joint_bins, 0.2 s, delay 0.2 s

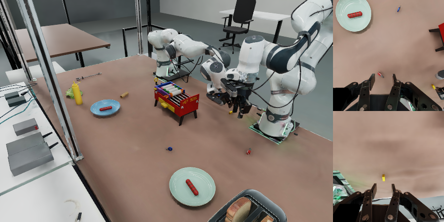R joints 67 75 24 -31 6 96 78, 79 246 89, -51 -2 -86, -4 -100 5, 40. L joints -14 -36 5 -159 3 123 13, 331 470 241, 0 0 -100, -41 -91 0, 45. Camera 1126 908 806, -53 -65 -55, -78 63 0

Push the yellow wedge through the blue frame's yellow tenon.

129 130 128 131 128 126 128 122 128 128 128 128 128 128 128 137
